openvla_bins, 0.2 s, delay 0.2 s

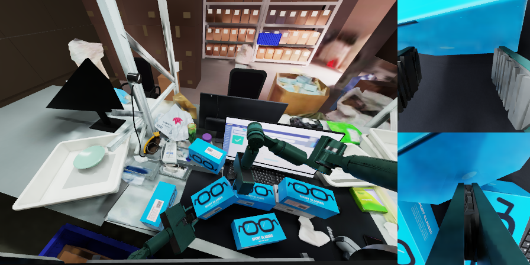R 178 261 646, -5 77 63, 8 -63 77, 0. L -18 387 653, 57 1 82, 49 79 -36, 51. Base. Camera 810, 0 -72 -70

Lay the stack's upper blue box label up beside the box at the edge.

122 133 136 124 112 130 0 120 125 118 107 123 133 159 128 128 128
